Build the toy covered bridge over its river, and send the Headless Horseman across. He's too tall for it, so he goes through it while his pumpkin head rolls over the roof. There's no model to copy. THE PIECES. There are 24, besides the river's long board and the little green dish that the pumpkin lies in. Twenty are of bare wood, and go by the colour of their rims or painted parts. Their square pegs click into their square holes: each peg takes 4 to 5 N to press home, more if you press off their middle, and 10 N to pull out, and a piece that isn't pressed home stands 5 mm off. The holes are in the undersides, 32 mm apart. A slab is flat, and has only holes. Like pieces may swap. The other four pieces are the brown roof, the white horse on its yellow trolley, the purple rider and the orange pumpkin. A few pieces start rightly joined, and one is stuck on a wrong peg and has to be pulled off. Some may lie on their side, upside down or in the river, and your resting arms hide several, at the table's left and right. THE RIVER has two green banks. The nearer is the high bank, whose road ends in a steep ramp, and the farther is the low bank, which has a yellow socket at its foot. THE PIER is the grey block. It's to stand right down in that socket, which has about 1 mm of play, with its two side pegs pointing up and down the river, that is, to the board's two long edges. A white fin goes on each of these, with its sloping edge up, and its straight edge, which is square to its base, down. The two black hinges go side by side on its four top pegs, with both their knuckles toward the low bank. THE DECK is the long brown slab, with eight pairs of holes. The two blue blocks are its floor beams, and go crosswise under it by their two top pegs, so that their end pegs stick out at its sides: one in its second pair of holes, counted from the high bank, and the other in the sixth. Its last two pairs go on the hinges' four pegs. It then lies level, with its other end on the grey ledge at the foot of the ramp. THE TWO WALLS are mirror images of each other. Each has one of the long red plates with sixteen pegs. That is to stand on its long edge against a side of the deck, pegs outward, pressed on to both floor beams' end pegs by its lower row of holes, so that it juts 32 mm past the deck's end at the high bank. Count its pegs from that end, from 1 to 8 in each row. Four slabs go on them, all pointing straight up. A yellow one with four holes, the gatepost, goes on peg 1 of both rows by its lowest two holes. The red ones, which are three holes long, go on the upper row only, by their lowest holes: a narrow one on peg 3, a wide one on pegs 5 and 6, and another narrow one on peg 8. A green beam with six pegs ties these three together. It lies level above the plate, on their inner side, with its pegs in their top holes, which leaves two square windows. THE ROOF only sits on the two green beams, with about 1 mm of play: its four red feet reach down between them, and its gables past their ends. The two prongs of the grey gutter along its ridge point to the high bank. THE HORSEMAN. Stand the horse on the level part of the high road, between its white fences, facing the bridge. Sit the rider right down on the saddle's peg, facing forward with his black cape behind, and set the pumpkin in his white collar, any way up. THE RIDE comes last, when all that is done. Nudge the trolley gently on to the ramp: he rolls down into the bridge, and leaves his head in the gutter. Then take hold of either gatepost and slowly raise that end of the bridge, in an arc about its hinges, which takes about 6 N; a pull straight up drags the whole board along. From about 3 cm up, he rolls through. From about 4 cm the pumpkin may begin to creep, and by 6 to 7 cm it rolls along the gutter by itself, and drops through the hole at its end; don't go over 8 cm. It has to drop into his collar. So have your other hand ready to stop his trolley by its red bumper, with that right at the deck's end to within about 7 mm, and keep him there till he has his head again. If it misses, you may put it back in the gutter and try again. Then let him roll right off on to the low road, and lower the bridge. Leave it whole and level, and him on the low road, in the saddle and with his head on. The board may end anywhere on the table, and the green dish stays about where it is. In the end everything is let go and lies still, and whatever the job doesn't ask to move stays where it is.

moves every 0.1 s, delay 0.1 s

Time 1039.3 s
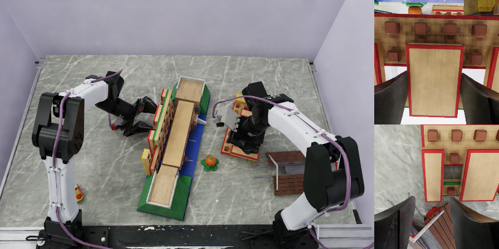C559 R557729362476597510529497596046 L488721376583554484520499598064

L502502496
L502501497
L501500498
L502499499
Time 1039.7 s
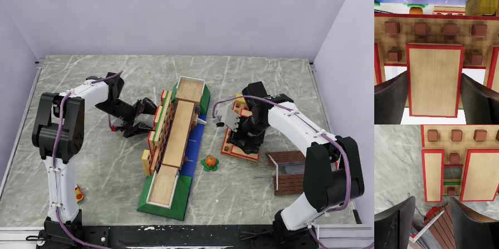C559 R557729362476597510529497596046 L488721376583554483520500598064

L501499499
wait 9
L501499498
L501499498
L500499497
L500498497
L500499497
L500500496
L500500497
L500500497
L500501498
L500501498
L500500497
L500500498
hold
L497501501
L496501501
